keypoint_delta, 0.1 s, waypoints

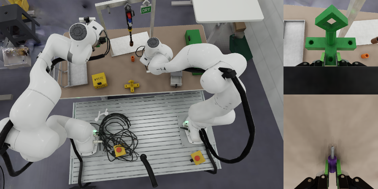R 48 1109 667, -2 98 19, -99 0 -12, 15. L -282 826 636, -5 86 50, 99 -2 15, 25. Camera 1127, -1 94 34, 100 1 0

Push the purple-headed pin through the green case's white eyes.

R501500501483500498513500501 L491513500469496504517494509
